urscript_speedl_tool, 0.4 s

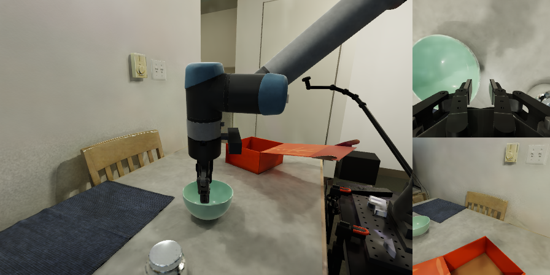R -3 258 453, 1 99 14, -5 14 -99, 26. Camera 374, 0 25 97, 100 0 0

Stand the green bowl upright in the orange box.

speedl(in_tool([0.004, -0.005, 0.084, 0.00, 0.00, 0.00]), a=5)
rq_move(176)
